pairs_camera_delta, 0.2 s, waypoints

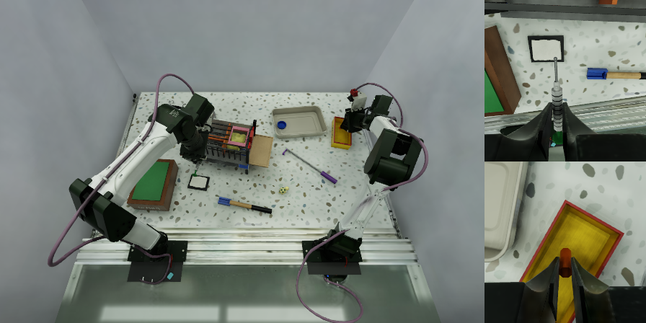R 458 -162 1015, -22 -29 93, 95 -27 15, 13. L -147 -4 753, 4 22 98, 98 16 -8, 11. Camera 860, 0 -49 -87

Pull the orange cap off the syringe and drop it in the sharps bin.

R: rotation rx=+0.0 ry=+0.0 rz=+0.1 grip=+15 | L: position x=+1 y=+1 z=+0 rotation rx=+0.1 ry=+0.3 rz=+0.1 grip=-11
